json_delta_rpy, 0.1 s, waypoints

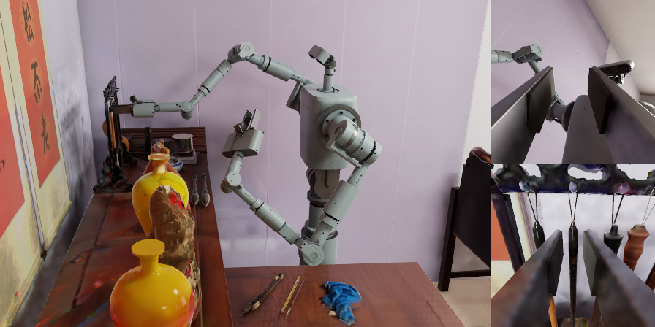R 865 -173 583, 100 1 -1, 1 -100 0, 21. L 309 101 617, -36 -65 67, -67 68 30, 36. Camera 521 1836 1059, -10 -93 -34, -99 11 0

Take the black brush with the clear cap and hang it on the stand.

{"right": {"position": {"x": -19.9, "y": 2.1, "z": 10.0}, "rotation": {"roll": 0.5, "pitch": 0.1, "yaw": 0.0}, "grip": 0.34}, "left": {"position": {"x": 0.0, "y": -0.1, "z": -0.1}, "rotation": {"roll": 0.4, "pitch": -0.2, "yaw": 0.1}, "grip": 0.41}}
